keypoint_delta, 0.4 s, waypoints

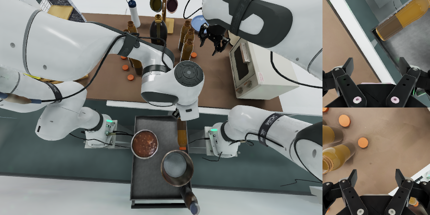R 239 474 472, 3 100 2, 69 -1 -73, 76. L 110 573 188, 13 99 7, -58 13 -81, 78. Camera 702, 0 95 32, 100 0 0

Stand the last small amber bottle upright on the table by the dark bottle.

R493471495550498518435501475 L526558432459496598522491492
